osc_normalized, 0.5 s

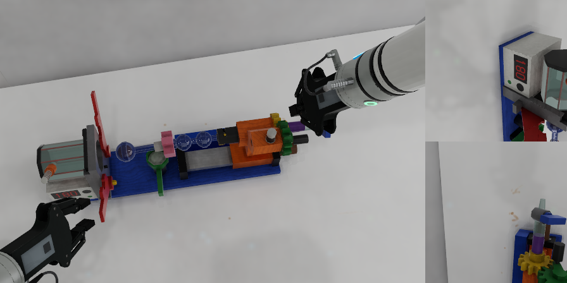R 436 -117 203, 34 26 -90, -93 -7 -37, 0. L 346 204 146, 62 -49 -61, 70 0 71, 26. Camera 110 55 785, 45 -7 -89, -15 -99 0

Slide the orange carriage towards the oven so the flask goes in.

[0.026, -0.272, -0.162, -0.148, -0.042, -0.104, 1.00, 0.000, 0.000, 0.000, 0.000, 0.000, 0.000, 0.13]
